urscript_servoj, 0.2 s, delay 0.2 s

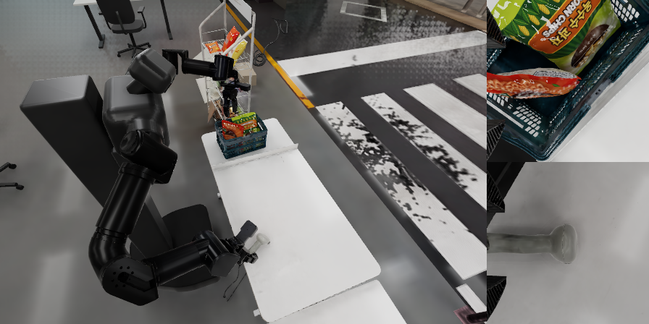R joints 53 -52 -20 -121 -34 37 16, 241 -401 130, 42 22 -88, 46 -89 0, 64. L joints -55 63 -59 -97 15 71 -71, 423 373 254, -8 -23 -97, -73 -65 21, 71. Camera 103 -732 1139, 22 61 -76, 94 -34 0
servoj([0.9177, -0.9072, -0.3564, -2.1094, -0.5952, 0.6465, 0.2812]) # right
rq_move(84) # right
servoj([-0.9676, 1.1037, -1.0293, -1.6921, 0.2695, 1.2394, -1.2357]) # left
rq_move(65) # left

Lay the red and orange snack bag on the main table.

servoj([0.9160, -0.9089, -0.3540, -2.1075, -0.5939, 0.6452, 0.2826]) # right
servoj([-0.9484, 1.0843, -1.0273, -1.6817, 0.2712, 1.2390, -1.2047]) # left
rq_move(80) # left
